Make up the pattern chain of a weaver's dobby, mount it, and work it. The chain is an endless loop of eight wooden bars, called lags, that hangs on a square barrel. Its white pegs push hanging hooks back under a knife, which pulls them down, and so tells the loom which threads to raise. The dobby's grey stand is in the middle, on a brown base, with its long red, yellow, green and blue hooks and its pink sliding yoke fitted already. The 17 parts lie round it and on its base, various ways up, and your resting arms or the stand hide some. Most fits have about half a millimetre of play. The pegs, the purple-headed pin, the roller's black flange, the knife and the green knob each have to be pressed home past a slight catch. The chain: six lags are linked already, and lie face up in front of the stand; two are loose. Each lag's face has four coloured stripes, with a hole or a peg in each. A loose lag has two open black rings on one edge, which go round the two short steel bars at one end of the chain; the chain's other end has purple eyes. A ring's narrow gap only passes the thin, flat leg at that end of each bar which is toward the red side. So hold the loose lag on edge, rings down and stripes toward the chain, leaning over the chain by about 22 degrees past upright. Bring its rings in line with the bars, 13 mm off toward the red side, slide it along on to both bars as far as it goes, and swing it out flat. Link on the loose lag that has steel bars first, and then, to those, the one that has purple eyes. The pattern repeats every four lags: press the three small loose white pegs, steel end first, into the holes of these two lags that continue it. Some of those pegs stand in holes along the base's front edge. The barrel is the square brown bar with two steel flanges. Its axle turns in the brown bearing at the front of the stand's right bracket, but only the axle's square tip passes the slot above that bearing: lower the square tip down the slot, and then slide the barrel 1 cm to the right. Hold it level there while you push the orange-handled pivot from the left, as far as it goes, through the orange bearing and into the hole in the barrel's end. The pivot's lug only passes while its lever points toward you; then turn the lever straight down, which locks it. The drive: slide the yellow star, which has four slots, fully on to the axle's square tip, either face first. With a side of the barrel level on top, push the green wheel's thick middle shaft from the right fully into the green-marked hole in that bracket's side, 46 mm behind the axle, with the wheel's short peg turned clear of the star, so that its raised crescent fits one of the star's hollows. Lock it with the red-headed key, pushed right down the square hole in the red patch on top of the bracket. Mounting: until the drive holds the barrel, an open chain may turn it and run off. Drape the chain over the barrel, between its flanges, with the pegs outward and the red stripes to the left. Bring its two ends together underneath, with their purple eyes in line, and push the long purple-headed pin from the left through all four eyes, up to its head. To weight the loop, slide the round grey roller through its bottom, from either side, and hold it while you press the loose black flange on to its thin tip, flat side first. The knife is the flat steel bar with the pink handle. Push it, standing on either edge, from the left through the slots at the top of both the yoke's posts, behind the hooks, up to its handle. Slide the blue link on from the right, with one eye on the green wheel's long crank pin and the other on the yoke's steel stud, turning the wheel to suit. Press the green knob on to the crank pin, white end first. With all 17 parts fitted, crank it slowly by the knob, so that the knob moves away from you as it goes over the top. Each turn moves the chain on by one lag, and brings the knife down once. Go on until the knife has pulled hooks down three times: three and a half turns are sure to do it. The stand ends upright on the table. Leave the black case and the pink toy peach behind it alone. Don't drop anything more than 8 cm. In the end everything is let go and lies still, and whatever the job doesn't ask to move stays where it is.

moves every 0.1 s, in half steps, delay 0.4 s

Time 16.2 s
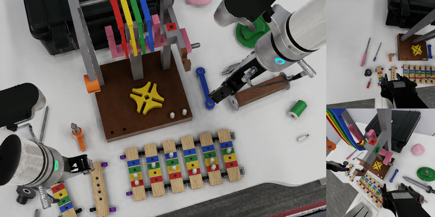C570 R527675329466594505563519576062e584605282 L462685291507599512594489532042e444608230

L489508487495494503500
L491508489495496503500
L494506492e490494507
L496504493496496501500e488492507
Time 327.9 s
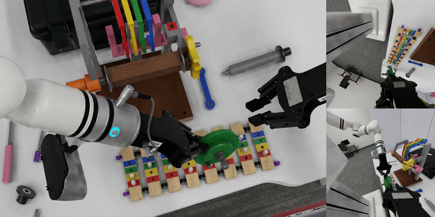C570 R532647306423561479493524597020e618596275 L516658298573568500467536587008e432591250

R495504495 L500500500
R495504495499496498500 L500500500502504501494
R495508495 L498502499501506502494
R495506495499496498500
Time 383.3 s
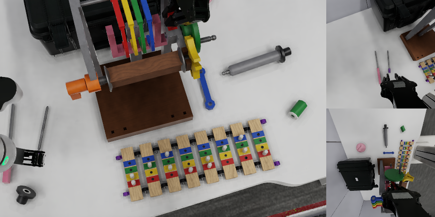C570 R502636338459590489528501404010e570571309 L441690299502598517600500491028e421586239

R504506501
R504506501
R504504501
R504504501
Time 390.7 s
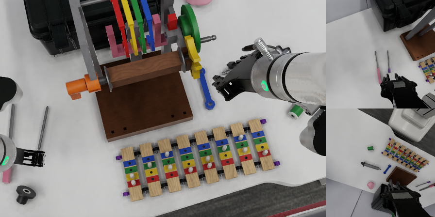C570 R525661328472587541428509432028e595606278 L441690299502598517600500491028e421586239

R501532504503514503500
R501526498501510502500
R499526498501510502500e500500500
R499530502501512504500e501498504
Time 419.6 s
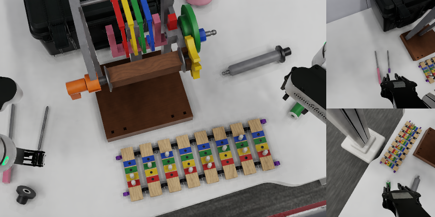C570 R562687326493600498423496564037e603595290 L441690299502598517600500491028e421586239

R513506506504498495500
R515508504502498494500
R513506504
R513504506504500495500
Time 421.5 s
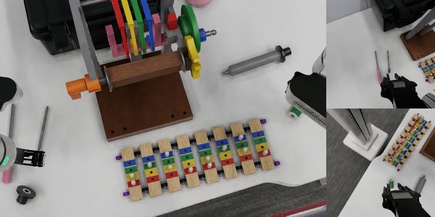C570 R565690326499600499422500562037e601596289 L441690299502598517600500491028e421586239

R503500503
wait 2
R501508502501500498500
R501518502
R498520501
R497518503
R497516503502500499500
R497514503
R496510501
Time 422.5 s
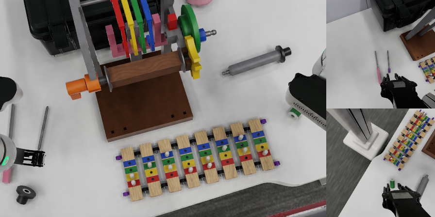C570 R566692326500600499422500563037e601597289 L441690299502598517600500491028e421586239

R499510502
R498510501
R499510502
R497508503
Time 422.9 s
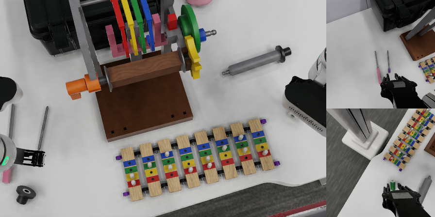C570 R566695326500600500422500563037e599598288 L441690299502598517600500491028e421586239

R497506503
R497506503
R499506502
R499506502
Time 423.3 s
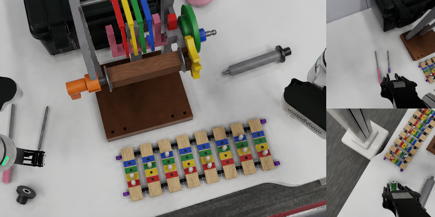C570 R566697326500600500422500563037e598598288 L441690299502598517600500491028e421586239

R498502501
R498502501
R498504501
R497506503
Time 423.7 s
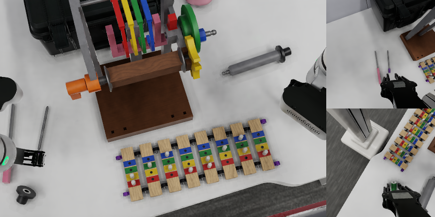C570 R566699326500600500422500563037e598598288 L441690299502598517600500491028e421586239

R499506504
R497504503
R498504501
R498504501
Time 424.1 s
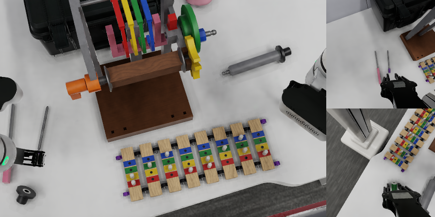C570 R566700326500600500422500563037e597599288 L441690299502598517600500491028e421586239

R499506502
R499504502
hold
R497498503
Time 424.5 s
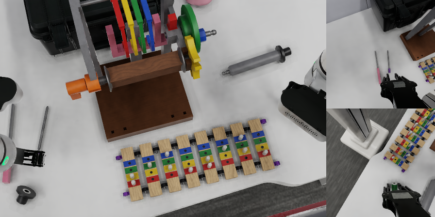C570 R566701326500600500422500563037e597599288 L441690299502598517600500491028e421586239

R497498503501498498471
R498498501501498498471
R500500500500500500480
R500500500500500500489
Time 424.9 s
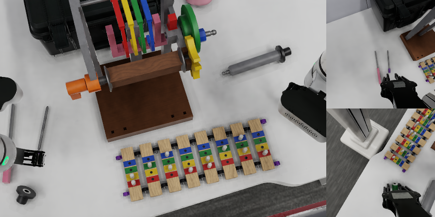C570 R566702326500600500422500563037e596599288 L441690299502598517600500491028e421586239

R500500500500500500489
R500500500500500500489
hold
hold
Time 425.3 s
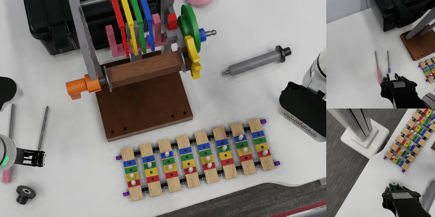C570 R566702326501600500422501562020e596599288 L441690299502598517600500491028e421586239

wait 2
R498464501
R496430501499502502490
R478410512505514504490
R464408519510524503490
R443408525511526505490
R437408530513526506490
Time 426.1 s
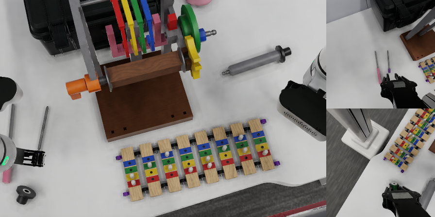C570 R564697326500600500422500562020e597598289 L441690299502598517600500491028e421586239

R436408530513528506490
R432410527513528506490e451496519
R430410526513526506490e440494521
R429410524513528506490
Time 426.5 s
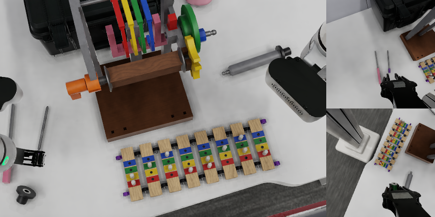C570 R556679330498600506434494575020e598596291 L441690299502598517600500491028e421586239

R430408526515528506490
R430408526515526506490
R437426518511520505490
R445444511508516502490
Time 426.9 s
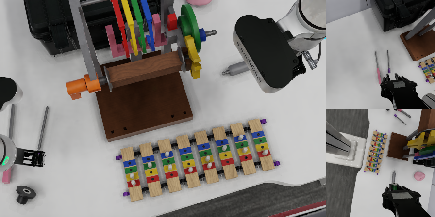C570 R544661335496599515453485587020e589593296 L441690299502598517600500491028e421586239

R468472503504508501490
R481488501
R494498498
R494498498
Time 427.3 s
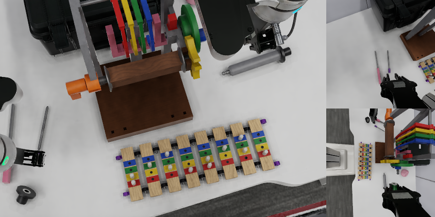C570 R531645339496597524471476593020e578588300 L441690299502598517600500491028e421586239

R494498498e502488509
R494498500e503486511
R493496502
R493498502
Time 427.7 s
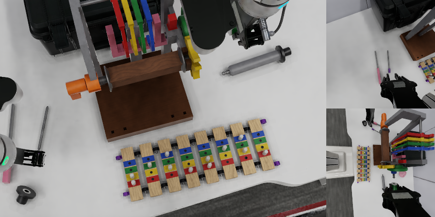C570 R528643340496597525472475593020e574586301 L441690299502598517600500491028e421586239

R492498498
R492498498
R494498498
R494500498
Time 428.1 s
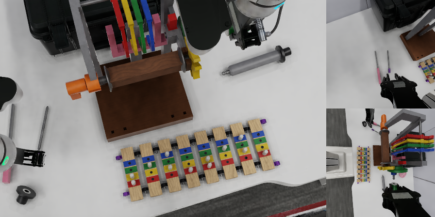C570 R527643339496597525472475593020e574585302 L441690299502598517600500491028e421586239

R494500498e500488508
R496500501e502488507
R499496504
R499496502
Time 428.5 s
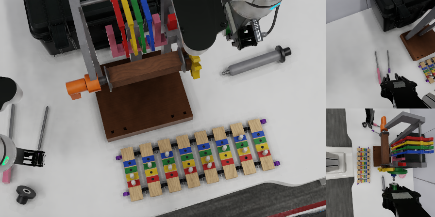C570 R525642339496597525472475593020e573585303 L441690299502598517600500491028e421586239

hold
hold
hold
hold
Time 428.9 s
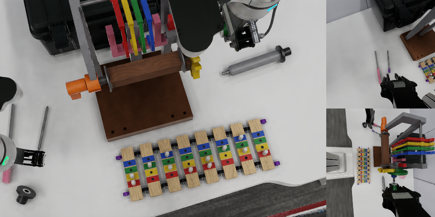C570 R525643339496597525472475593020e573584303 L441690299502598517600500491028e421586239

R499498502499500502490
R496498499
R496500499
R494502498
R492502498
R492500498
R496500501
R497500503
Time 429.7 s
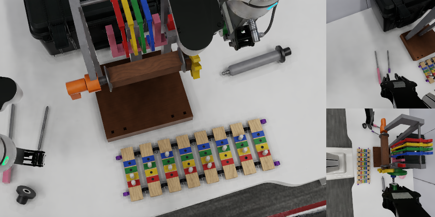C570 R524642339496597525473475593020e573583303 L441690299502598517600500491028e421586239

R498502499
R497502497
R497502495e505496504
R499502496e507494504
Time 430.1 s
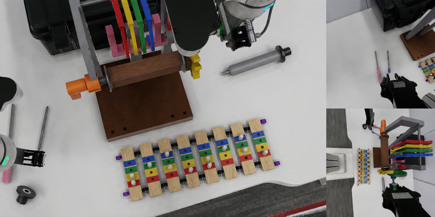C570 R523642339496597525473475593020e572583303 L441690299502598517600500491028e421586239

R498498499
R497496503
R497498503
R497500503
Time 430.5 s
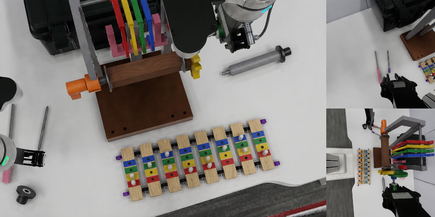C570 R523643338496597525473475593020e572583304 L441690299502598517600500491028e421586239

hold
R496502499
R497502497
R497500495
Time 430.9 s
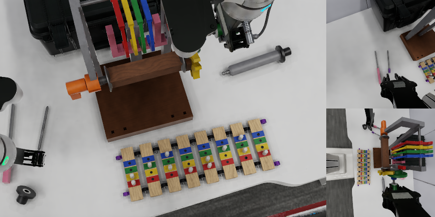C570 R523642338496597525473475593020e572582304 L441690299502598517600500491028e421586239

R497500497
R498500501
R496500501
R494500500
R492502498
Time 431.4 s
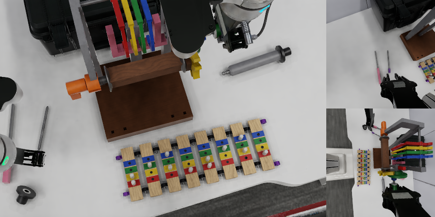C570 R522642338495597525473475593020e572582304 L441690299502598517600500491028e421586239

R492502498
R492502498
R494500498
R492500498
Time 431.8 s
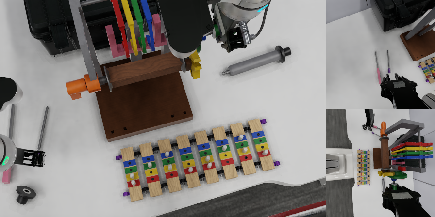C570 R521642338496597525473475593020e571582304 L441690299502598517600500491028e421586239

R490500499
R490500499
R488500497
R487500496
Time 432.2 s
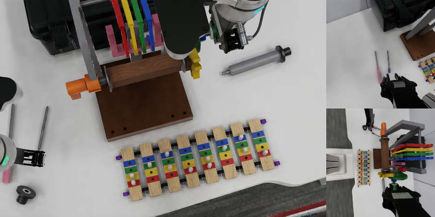C570 R521642337496597525473475593020e571582304 L441690299502598517600500491028e421586239

R484500498e499492504
R484500498e499492504
R491498502
R494500500
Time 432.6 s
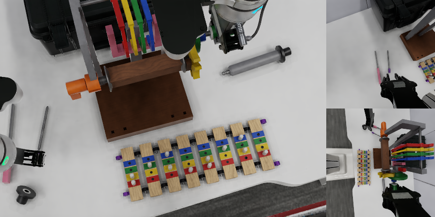C570 R521642337497597525473475593020e570581304 L441690299502598517600500491028e421586239

R494500500
R494500500
R494500500
R494500500
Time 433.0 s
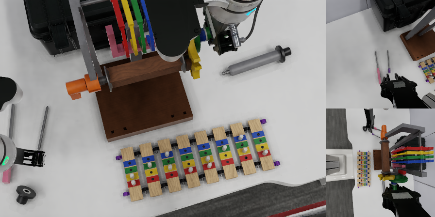C570 R519642337496597525473475593020e569580304 L441690299502598517600500491028e421586239

R496500501
R496500501
R494500500
R494500500
R498500501
R499500502500500500490
R499500502500500500514
R499500502500500500508
R499500502500500500505
hold
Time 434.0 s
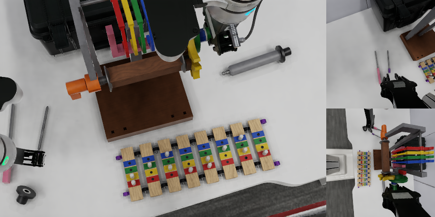C570 R519642337496597525473475593020e569580304 L441690299502598517600500491028e421586239

hold
hold
hold
hold
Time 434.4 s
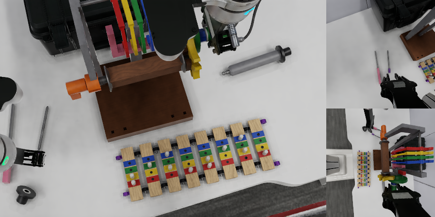C570 R518642337496597525473475593028e569580305 L441690299502598517600500491028e421586239

R502468492
R503438482
R502450478502494501500
R503478474501490498500
R506492471499490498500
R506492471501490498500
R508494471501490498500e514488508
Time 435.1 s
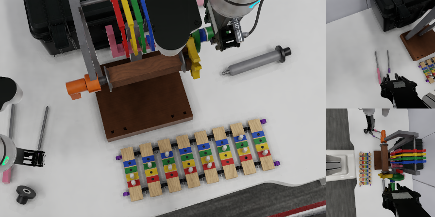C570 R518635335496597525472475593028e568578306 L441690299502598517600500491028e421586239

R508496471499488498500e518484511
R507492483501490498500
R504496480500490500500
R506500473499488498500
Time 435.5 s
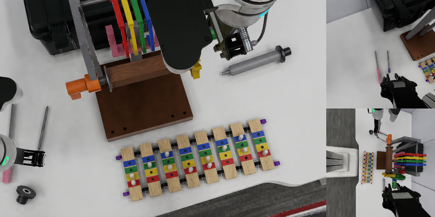C570 R519633329495597525465475590028e569577306 L441690299502598517600500491028e421586239

R507504469499486498500e514486508
R505504468499486498500e516482511
R505500474501486498500
R504500478501488498500
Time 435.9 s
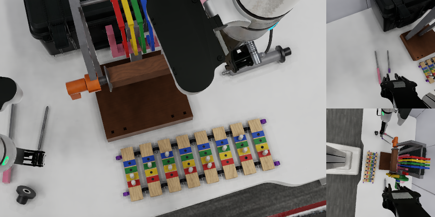C570 R520631325494597524458476587028e571575307 L441690299502598517600500491028e421586239

R505508476499486498500
R503516474499482498500e515490506
R502520471497480497500e515488506
R502516478499480498500
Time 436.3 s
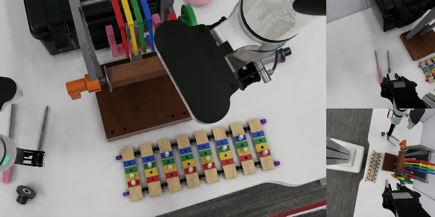C570 R520632319493597523449477583028e573573308 L441690299502598517600500491028e421586239

R499520483499482498500
R497528487497482497500
R495530488497482497500
R495530488497482497500
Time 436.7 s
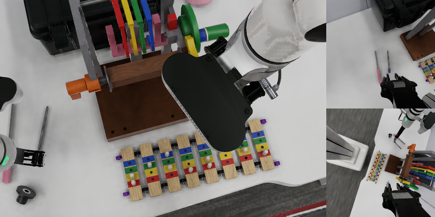C570 R521635314492597521438479576028e574573309 L441690299502598517600500491028e421586239

R496522491496488499500
R498522493496490499500
R498526493497486497500
R496530491497484497500
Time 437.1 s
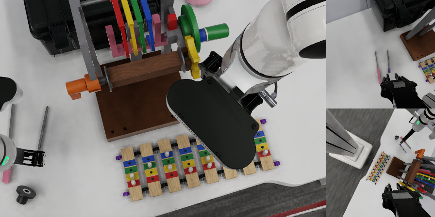C570 R520639311491598519428481567028e575574308 L441690299502598517600500491028e421586239

R495530488497482497500
R496522491496488499500
R496522493496488499500
R496528491497484497500
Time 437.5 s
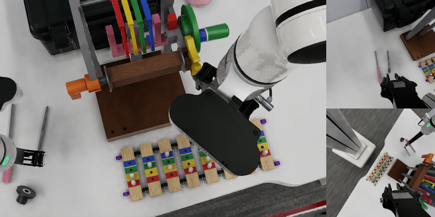C570 R519644310491598516421483559027e576576308 L441690299502598517600500491028e421586239

R497532489497484497500
R494530490497484497500
R498522493499488498500
R496522491498488499500
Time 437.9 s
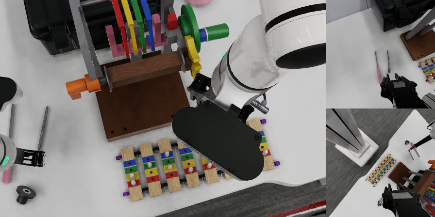C570 R518649308491599513415485550028e576577307 L441690299502598517600500491028e421586239

R494526490496484499500
R496530491497484497500
R495530488497484497500
R497522489497488497500
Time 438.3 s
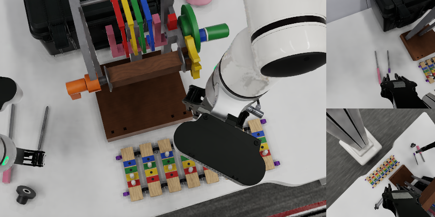C570 R517654307491599510409488541028e575579306 L441690299502598517600500491028e421586239

R496522491497488497500
R496528491497484497500
R494530490497482497500
R494528490496484499500
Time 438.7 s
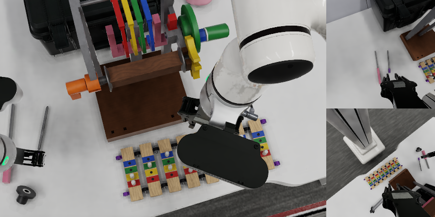C570 R516659306492599508405490530027e575580306 L441690299502598517600500491028e421586239

R494522492496488499500
R496524493497488497500
R498530493497486497500
R496530493497484497500
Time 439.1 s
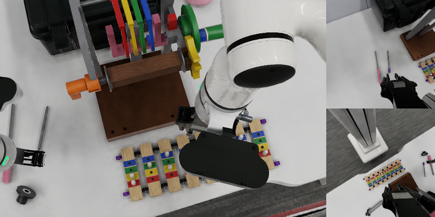C570 R515664304493600505402492519027e573581305 L441690299502598517600500491028e421586239

R496530493497486497500
R496530493497486497500
R495520495499490498500
R497520497499492498500
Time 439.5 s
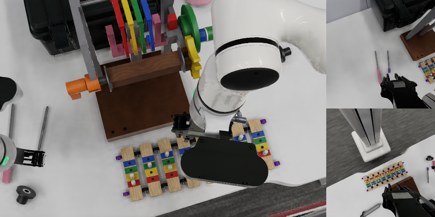C570 R514669304494600503401494509027e571582304 L441690299502598517600500491028e421586239

R497524497498488499500
R499526498497488497500
R497524495497490497500
R495522495499492498500
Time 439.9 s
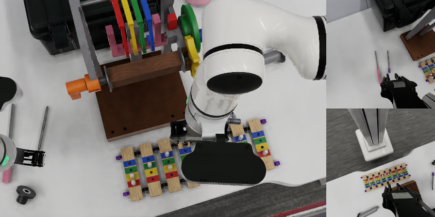C570 R513674303496600501400496500027e569583302 L441690299502598517600500491028e421586239

R497520495498492499500
R497518497498492499500
R499516498499494498500
R499510496
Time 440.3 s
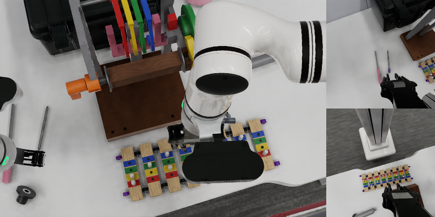C570 R513679303497600499400497492027e567584301 L441690299502598517600500491028e421586239

R497508495498496499500
R499510498498494499500e491490504
R499512498e489490503
R498508501501496498500
